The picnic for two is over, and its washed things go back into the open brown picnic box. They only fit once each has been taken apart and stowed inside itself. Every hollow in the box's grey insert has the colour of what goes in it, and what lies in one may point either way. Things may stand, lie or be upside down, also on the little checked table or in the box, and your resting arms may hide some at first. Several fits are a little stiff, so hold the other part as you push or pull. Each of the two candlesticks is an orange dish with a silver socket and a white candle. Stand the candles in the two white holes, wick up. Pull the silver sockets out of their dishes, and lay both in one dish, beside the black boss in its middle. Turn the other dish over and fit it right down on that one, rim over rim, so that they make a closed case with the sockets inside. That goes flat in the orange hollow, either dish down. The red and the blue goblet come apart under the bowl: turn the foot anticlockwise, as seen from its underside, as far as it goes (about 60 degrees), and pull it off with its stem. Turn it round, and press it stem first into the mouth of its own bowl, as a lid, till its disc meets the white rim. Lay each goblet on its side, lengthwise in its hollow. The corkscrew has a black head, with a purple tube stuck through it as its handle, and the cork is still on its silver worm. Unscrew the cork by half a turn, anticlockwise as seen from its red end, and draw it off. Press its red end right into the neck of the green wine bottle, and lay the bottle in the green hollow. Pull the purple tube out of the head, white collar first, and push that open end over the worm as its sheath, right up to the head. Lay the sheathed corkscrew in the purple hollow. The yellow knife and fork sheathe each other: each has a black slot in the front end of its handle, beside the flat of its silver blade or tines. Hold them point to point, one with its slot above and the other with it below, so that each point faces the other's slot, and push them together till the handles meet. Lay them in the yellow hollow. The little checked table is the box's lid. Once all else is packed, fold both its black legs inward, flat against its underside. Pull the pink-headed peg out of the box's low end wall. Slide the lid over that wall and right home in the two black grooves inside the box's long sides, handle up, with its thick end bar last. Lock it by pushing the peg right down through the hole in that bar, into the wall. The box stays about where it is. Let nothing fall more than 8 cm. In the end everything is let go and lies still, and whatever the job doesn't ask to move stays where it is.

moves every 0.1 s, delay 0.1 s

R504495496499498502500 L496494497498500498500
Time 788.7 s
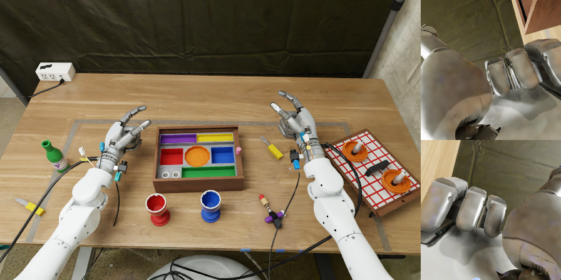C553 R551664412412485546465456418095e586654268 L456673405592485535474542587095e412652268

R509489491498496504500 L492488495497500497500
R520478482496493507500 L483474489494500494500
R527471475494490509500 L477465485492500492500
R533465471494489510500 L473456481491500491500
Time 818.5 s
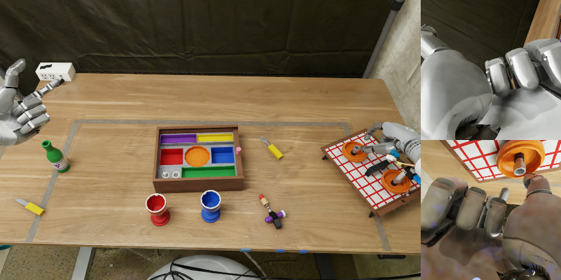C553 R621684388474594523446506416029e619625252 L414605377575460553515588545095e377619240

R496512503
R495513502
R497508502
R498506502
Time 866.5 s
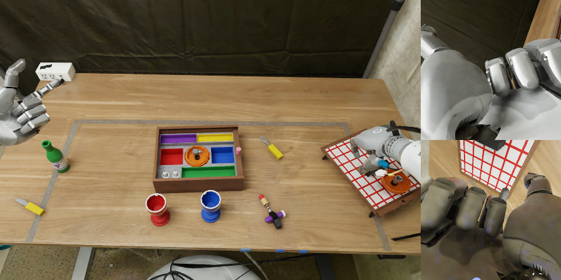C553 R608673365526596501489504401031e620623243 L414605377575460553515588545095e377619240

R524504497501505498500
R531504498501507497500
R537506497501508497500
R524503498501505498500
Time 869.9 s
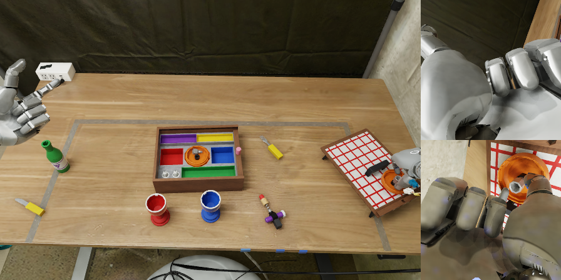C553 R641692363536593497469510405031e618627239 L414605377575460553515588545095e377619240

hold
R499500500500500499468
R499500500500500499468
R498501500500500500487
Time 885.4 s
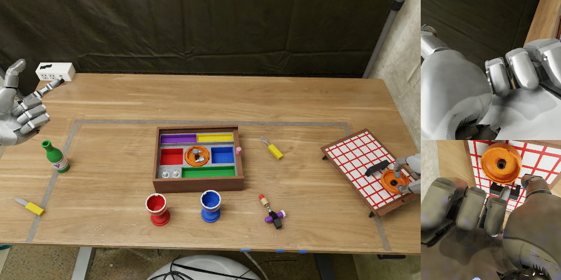C553 R634682356501600508476507403023e619624234 L414605377575460553515588545095e377619240

R507503498500500499500
R507503498500501498500
R507503499
R507503499e502495500
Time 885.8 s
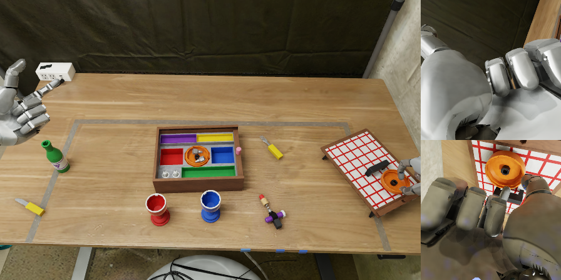C553 R637683355502600508476508403023e619624234 L414605377575460553515588545095e377619240

R505503498
R501502499
hold
hold
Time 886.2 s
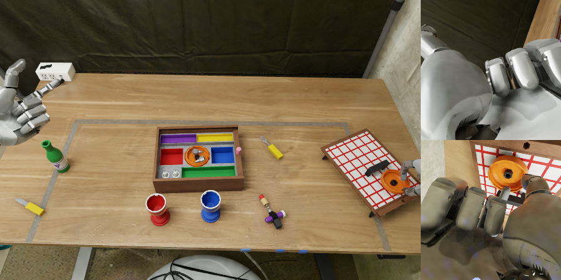C553 R639684355502600508475508404023e619623234 L414605377575460553515588545095e377619240

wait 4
R499510500
R499518500
R499521499
R499511500
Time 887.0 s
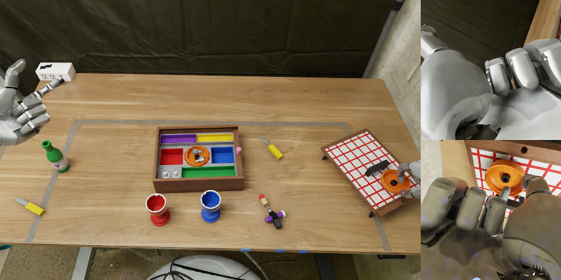C553 R638689355503600507476508403023e619624234 L414605377575460553515588545095e377619240

R500509500
R501509501
R500510500499500500500
R499508501
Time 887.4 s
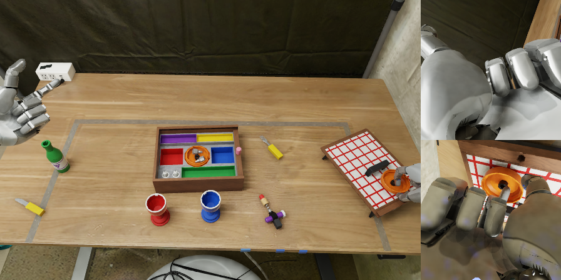C553 R638693354502600507475508403023e619625235 L414605377575460553515588545095e377619240

R500506501
R500506501
R500506501
R500506501
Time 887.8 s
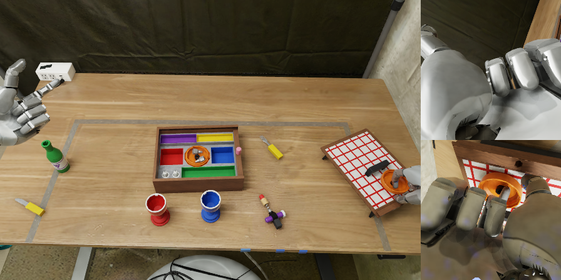C553 R638696354502600507476507403023e619625236 L414605377575460553515588545095e377619240

R500503501
R500502500
R500502499499500500475
R500502499499500500475
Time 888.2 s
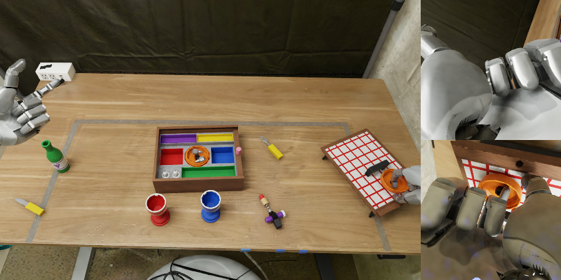C553 R638696355502600507476507403014e619626236 L414605377575460553515588545095e377619240

R500501500500500500495
hold
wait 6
R500496499 L503501500502500502500
R500491499 L506502499504501504500
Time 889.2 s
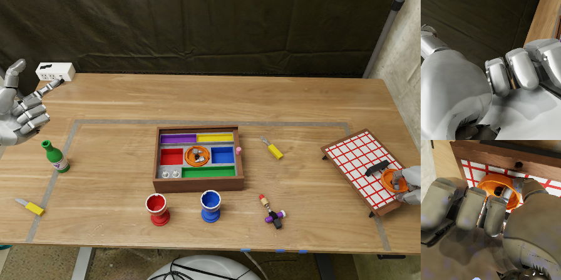C553 R638696355502600507476507403003e619626236 L414606377575460553515588545095e378619240

R499483500 L513504497508503507500
R498476502 L518505496511504510500
R494476503500501503500 L523506495512505512500
R490478502499501505500 L525506495513505513500
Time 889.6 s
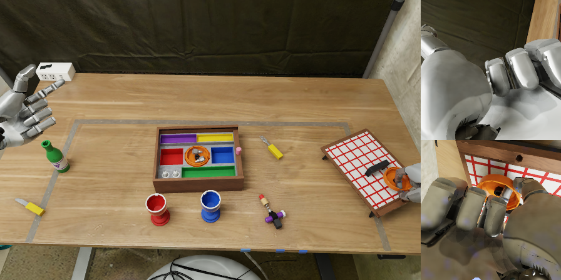C553 R638691354501600506475506403003e619625235 L419608376582465546505583555095e379622239

R480479503498500509500 L525506494513505512500
R473477504497500512500 L525507494513505512500
R469476505496500514500 L523508494512505512500
R467476505496501514500 L522508494511505511500
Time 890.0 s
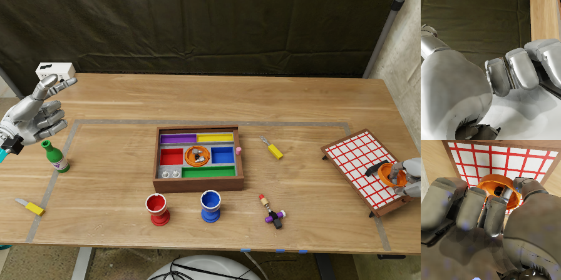C553 R629684354487599501474497404003e619624235 L427610375590475535493571570095e382626238

R474481504498501511500 L517506496508504508500
R473482504498500511500 L517506496507504507500
R470481503496501514500 L518507496509504510500
R474482504497500511500 L516506496508503508500
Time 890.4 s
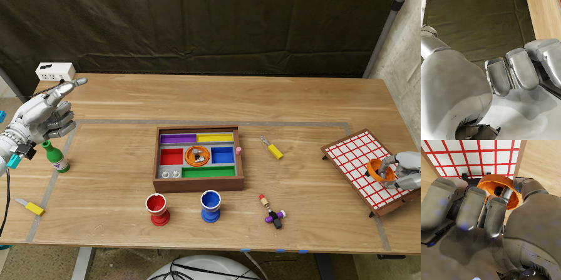C553 R618678354469595495473486405003e620624237 L433612374595484527488560579095e382628237

R473482504498500511500 L517507495508503508500
R469481503497500514500 L518507495510504510500
R473484503497500512500 L516507495508504508500
R474485503497500511500 L517507496507504508500
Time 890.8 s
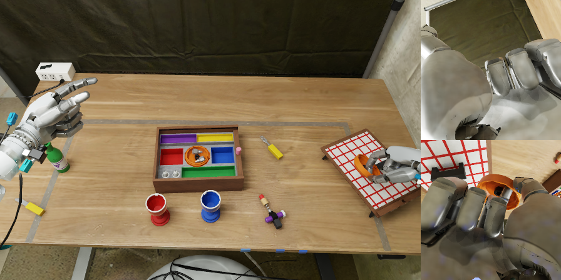C553 R608672355454588491475478406003e619624238 L439614372597493522484548586095e383628236

R469482503496501513500 L518508496509504510500
R472484502497500511500 L516506497508503508500
R472485502497500512500 L516505497508503508500
R469483502496501515500 L517506497510504511500
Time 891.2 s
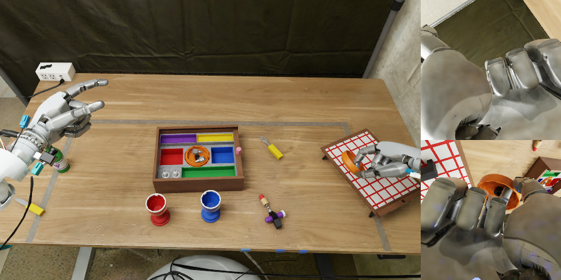C553 R597667355439578487479468408003e619625239 L445617371598504517482534592095e383629237

R473485502497500512500 L515505497508503509500
R472485502497500511500 L515506497507503508500
R468483502496501514500 L517506497510504510500
R472486501497500512500 L514504497508503508500
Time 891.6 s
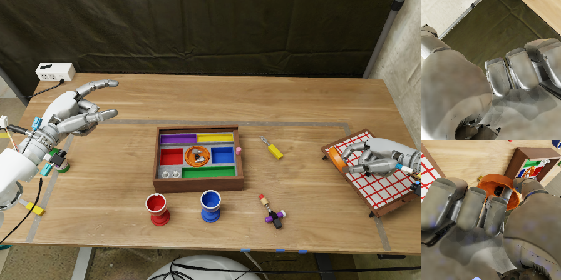C553 R588663355427567484483460410003e618627240 L450619370598514515482522596095e383628238

R473487501497500512500 L514505497508503509500
R469484502496501514500 L517506497510504511500
R473486501498500511500 L515504498508503508500
R472487501498500512500 L514505498508503508500
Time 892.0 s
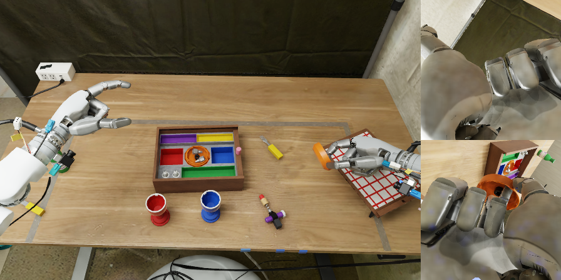C553 R575657355415549481491451413003e616630240 L457621368595527513486505599095e382628241

R468485502496501515500 L516505497510503511500
R473487501497500512500 L514504498508503508500
R473487502497500512500 L515504498508503508500
R469485503496501514500 L517506498510504511500
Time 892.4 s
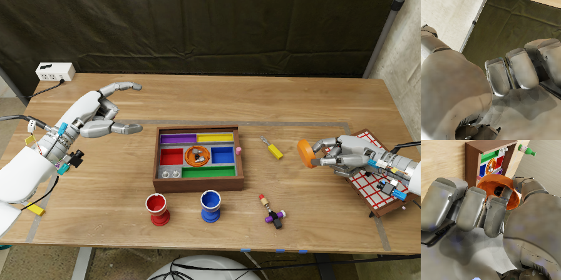C553 R564653356408533480500446416003e614634241 L463623367592538513490491599095e382627244

R472488501497500511500 L514504497508503509500
R472487500497500512500 L513503498508503508500
R469485501496501515500 L517505497511504510500
R473488500497501512500 L514503497509503508500
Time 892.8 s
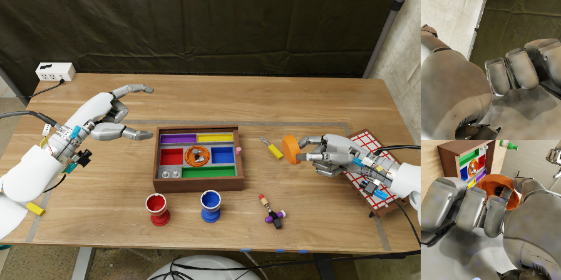C553 R554649356403514480508442419003e611638241 L469625366586549515496477597095e381627247

R472488501497501512500 L514503498508503509500
R468486501496501515500 L517505497510503511500
R472489499497500512500 L515502497508503508500
R473489500497500512500e489510501 L516502496508504508500
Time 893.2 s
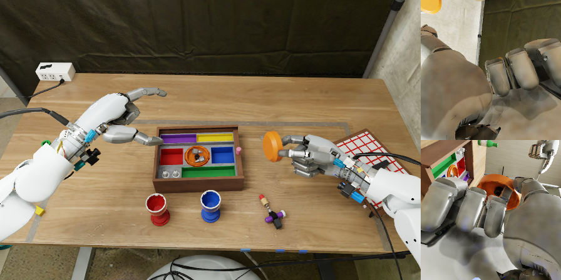C553 R542645356402496481518440422003e605644241 L474628365579558518504465594095e381626250

R469486502496501514500 L518504497511504511500
R472490500496500512500 L515502497509503508500
R472489499497500512500 L515502496508503508500
R469487501496501515500 L517505496510504511500
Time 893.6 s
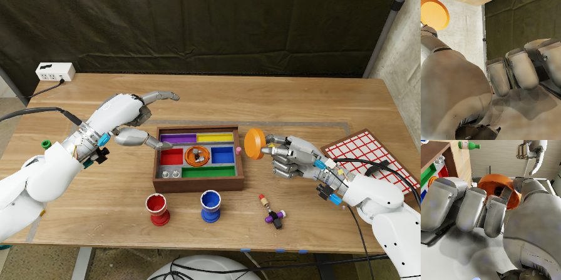C553 R532642357404478483527439425003e600648241 L480630364572565523513455588095e381626254

R473489499497500512500 L515502496508504508500
R472490499497500512500 L515501497509503508500
R472489501496501513500 L516503497510503510500
R472490499496500513500 L516502496508503508500
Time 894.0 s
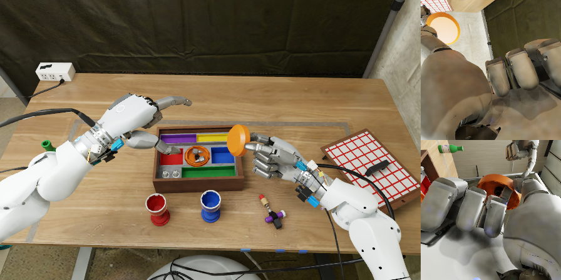C553 R521639357409461486536441428003e592654240 L486632363564571529523447581095e381625257

R478492500497500510500 L513502497506503507500
R482492500498500509500 L511502498506503506500
R485493500499500508500 L509501498505502505500
R488494501499501506500 L508500498504501504500
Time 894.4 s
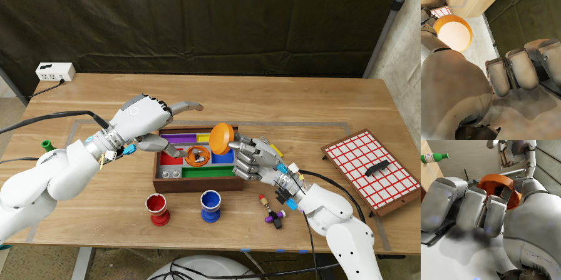C553 R513637357415449488545443431003e584658240 L490633362558575533532442575095e382625260

R490496501499501505500 L507500498504501503500
R493495500499500504500 L506500499503501502500
R494496500499500504500 L505500499502501502500
R494497501499501503500 L505500499502501502500
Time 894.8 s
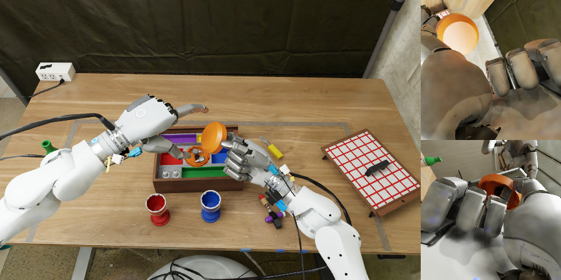C553 R509636357418443489548445432003e580659239 L492634362554576536535440572095e382626261

R493497500499500504500 L505500499503501502500
R494496500499500504500 L505500499502501502500
R497497500 L503499499
R499497501
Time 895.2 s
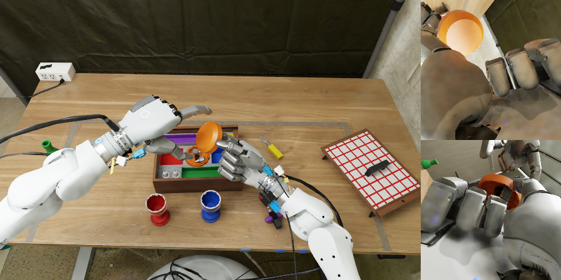C553 R506636357421440490550446433003e578660239 L494634361553576537538440570095e382626262

R501498501
R501498500
R501497500
R501497500
R501498500
hold
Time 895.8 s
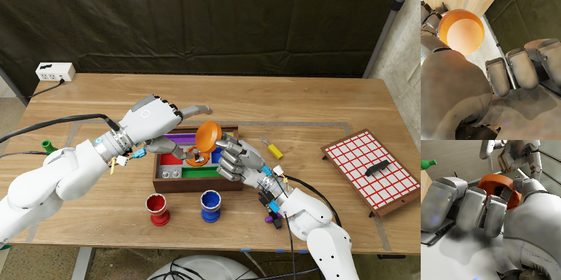C553 R506635357421439491550446432003e577660239 L494634361553576537538440570095e383626262

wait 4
L504506502501500501500
L506510504
L506511505499500501500
L505509505
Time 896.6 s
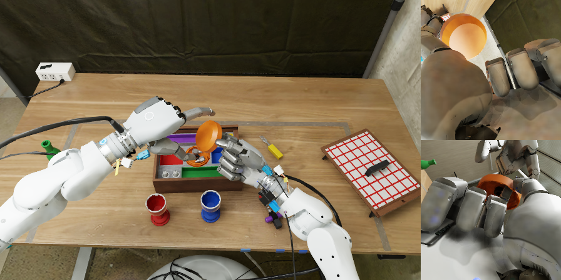C553 R506635357421439491550446432003e577660239 L495636362552577538539439569095e384628263

L504507504
L502505503
L502505503
L503505503
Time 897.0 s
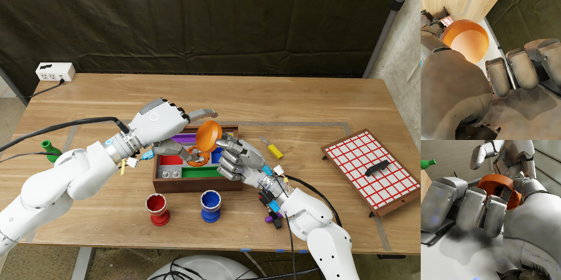C553 R506635357421439491550446432003e577660239 L497639363551577538539440570095e385629264

L504506503
L503504503
L501502502
hold
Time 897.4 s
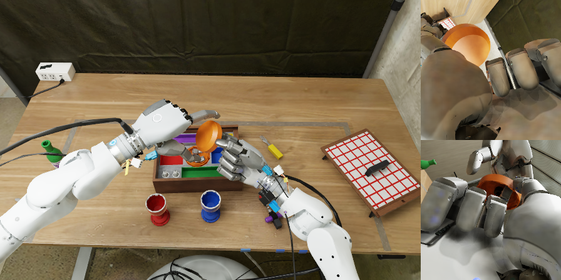C553 R506635357421439491550446432003e577660239 L498641364551577537539440570095e386631265

L500500501501500500460
L500500501501500500460
L500501500500500500460
L499501500500500500460
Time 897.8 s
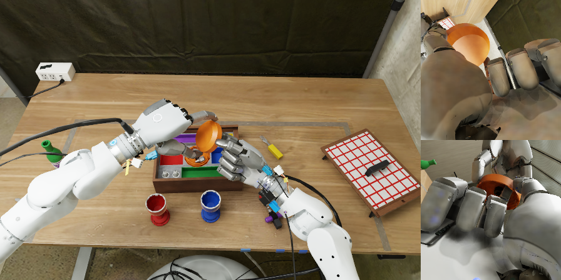C553 R506635357421439491550446432003e577660239 L498641364551577538539440569074e387631265

L499501500500500500460
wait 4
R500500500500500500522
R500500500500500500522
R500500500500500500514
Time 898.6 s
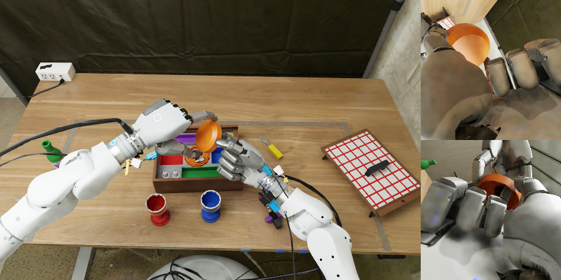C553 R506635357421439491550446432012e577660239 L498641364551577538539440569074e386631265

hold
hold
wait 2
R503503501
R506505501
